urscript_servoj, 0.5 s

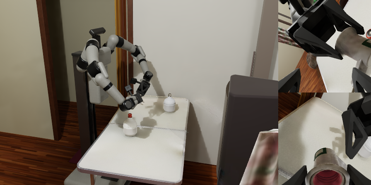R joints -58 48 -92 -71 32 -71 -49, 316 -91 251, -32 89 -32, 79 44 43, 46. L joints -50 52 -78 -106 -20 -32 1, 343 -40 281, 10 -96 -27, -50 19 -84, 60. Camera 922 -1650 914, -32 88 -34, 94 35 0
servoj([-1.0122, 0.8437, -1.6116, -1.2323, 0.5520, -1.2386, -0.8638]) # right
rq_move(125) # right
servoj([-0.8667, 0.9067, -1.3696, -1.8547, -0.3554, -0.5536, 0.0200]) # left
rq_move(86) # left

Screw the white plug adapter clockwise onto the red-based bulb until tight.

servoj([-0.7309, 0.8230, -1.4244, -1.1887, 0.9974, -1.3023, -1.2206]) # right
rq_move(255) # right
servoj([-0.8171, 0.9178, -1.3119, -1.8524, -0.3242, -0.5784, -0.0299]) # left
rq_move(85) # left
